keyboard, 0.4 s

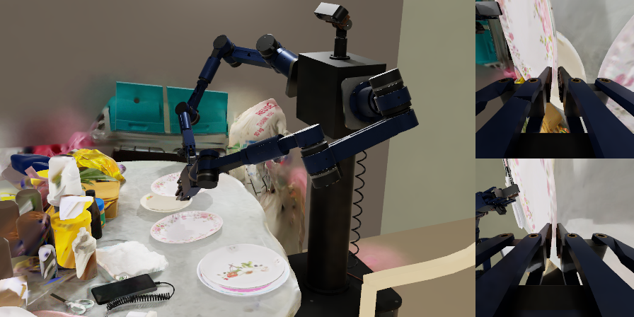R -169 786 2001, 20 56 -81, -7 83 55, 6. L -204 786 1772, -36 68 64, 21 73 -65, 9. Camera 851, 0 34 94, 100 0 0

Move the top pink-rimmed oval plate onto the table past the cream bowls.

R> a1 r1 w23 i1 x6 L> a4 f1 w23 e1 x9
